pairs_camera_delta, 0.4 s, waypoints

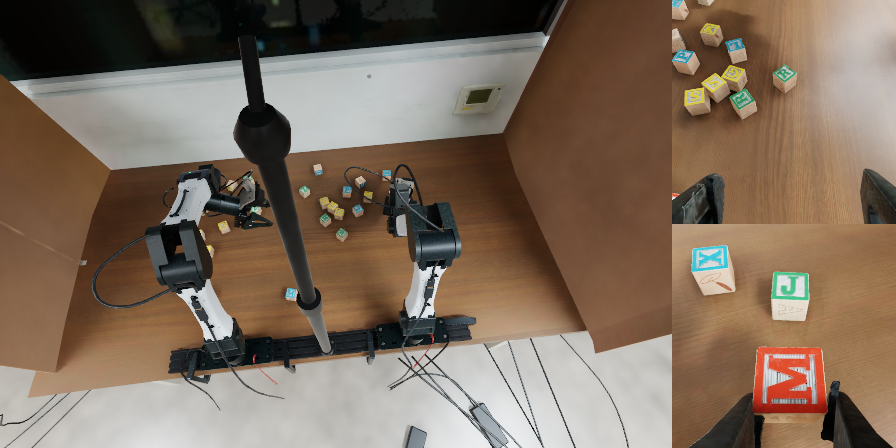R 228 -85 1143, 20 -38 90, 97 17 -14, 29. L -202 -28 967, 84 19 51, 11 85 -51, 60. Camera 1009, -3 -51 -86

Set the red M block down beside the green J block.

R: position x=+8 y=-26 z=+38 rotation rx=+1.0 ry=+0.7 rz=+1.0 grip=-29 | L: position x=+0 y=+0 z=+0 rotation rx=+0.1 ry=+0.0 rz=+0.0 grip=+1
